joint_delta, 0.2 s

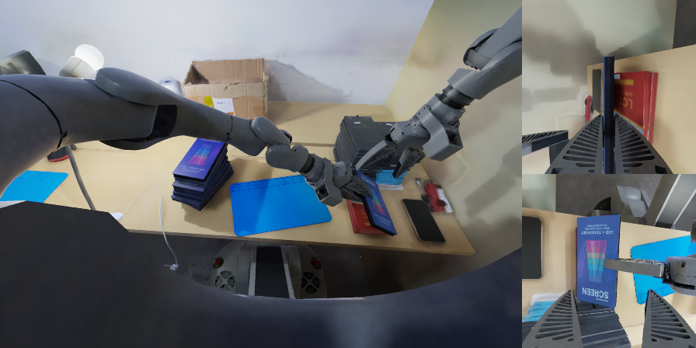R joints 40 -67 -143 -90 -42 62 16, 207 -323 162, 6 26 -96, -1 97 26, 119. L joints 10 12 116 -73 22 -22 1, 164 -298 89, -4 -84 -54, 3 54 -84, 18. Base. Head 0 47. Camera -234 26 623, 68 0 -74, 1 -100 0

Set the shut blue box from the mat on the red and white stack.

R500500500500500500500501 L500502501499501500502513 B500500500
